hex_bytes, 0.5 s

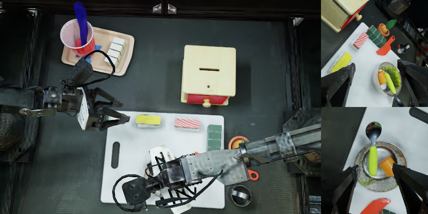R -5 779 3, -31 94 -12, -36 0 93, 45. L -96 725 178, 90 44 3, 34 -64 -69, 60. Camera 924, 0 97 25, 100 0 0

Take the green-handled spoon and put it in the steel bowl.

done
